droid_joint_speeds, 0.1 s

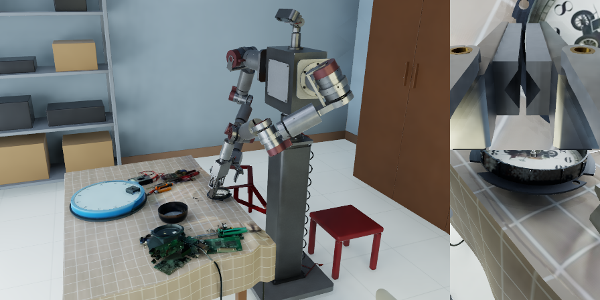R joints 87 -69 -128 -72 -16 -15 32, 233 -124 51, 53 75 -39, 81 -58 0, 74. L joints 30 99 13 -57 -54 48 -37, 344 -16 42, 18 -28 -94, -87 -49 -2, 2. Camera 895 1676 916, -32 -88 -34, -94 34 0

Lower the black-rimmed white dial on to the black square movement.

[0.00, 0.00, 0.00, 0.00, 0.00, 0.00, 0.00, 0.08, 0.01, 0.00, 0.00, 0.01, 0.01, -0.01, 0.00, 1.00]
